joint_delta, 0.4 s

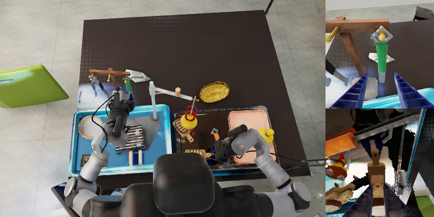R joints -6 -58 12 -120 -71 80 37, 256 -229 87, 2 30 -95, -100 9 0, 20. L joints -26 36 -17 -115 9 56 56, 561 185 247, 91 -15 -39, -16 -99 1, 51. Camera 6 25 1356, 38 -2 -92, -7 -100 -1

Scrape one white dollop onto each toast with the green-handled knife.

R518525469489552482648480 L500500500500500500500499
